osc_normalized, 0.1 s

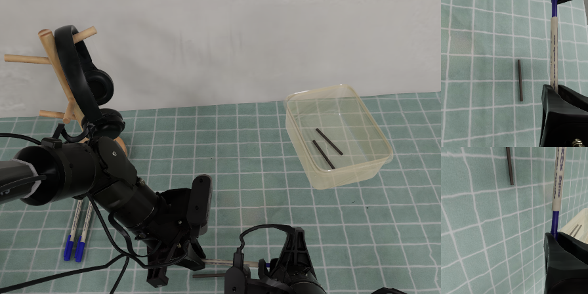R 210 -35 106, 59 2 -81, 81 -7 59, 6. L 227 91 101, -22 -49 -85, -97 9 20, 8. Camera 35 38 641, 60 2 -80, -1 -100 -4

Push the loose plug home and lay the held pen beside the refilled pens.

[0.004, 0.035, 0.001, 0.000, 0.000, 0.000, 1.00, 0.003, 0.000, 0.003, -0.003, 0.002, 0.003, 1.00]
